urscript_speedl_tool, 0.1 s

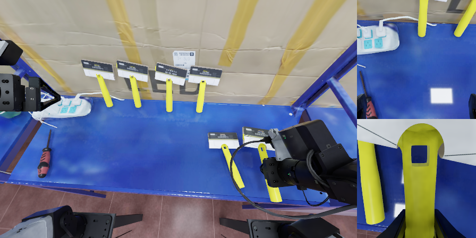R 257 457 106, -2 95 30, 100 -1 9, 25. L -344 271 230, 2 83 56, 100 0 -4, 96. Camera 550, -1 85 52, 100 1 0

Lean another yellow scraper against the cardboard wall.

speedl(in_tool([0.083, -0.018, -0.012, -0.08, 0.67, 0.10]), a=5) # right
rq_move(199) # right
speedl(in_tool([0.000, 0.000, 0.000, 0.00, 0.00, 0.00]), a=5) # left
rq_move(6) # left
